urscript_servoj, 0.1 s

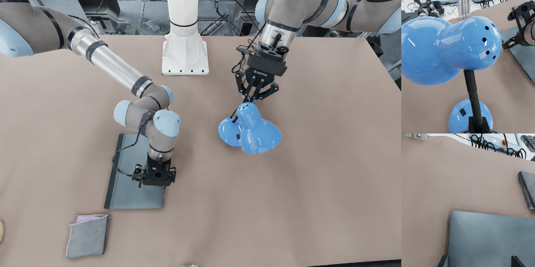R joints 37 -33 52 -73 81 61, 710 -142 28, 47 -28 -84, -6 -96 29, 87. L joints -41 -116 -119 -95 -102 -40, 498 194 262, 38 -19 -91, -44 -90 0, 13. Camera 803 6 704, -42 7 -91, 6 100 5
servoj([0.6475, -0.5724, 0.9028, -1.2692, 1.4195, 1.0638]) # right
rq_move(1) # right
servoj([-0.7191, -2.0185, -2.0733, -1.6661, -1.7870, -0.7013]) # left
rq_move(216) # left

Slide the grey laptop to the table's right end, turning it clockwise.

servoj([0.6573, -0.5892, 0.9236, -1.3032, 1.4384, 1.0784]) # right
rq_move(0) # right
servoj([-0.7163, -2.0397, -2.0562, -1.6628, -1.7846, -0.7029]) # left
rq_move(255) # left
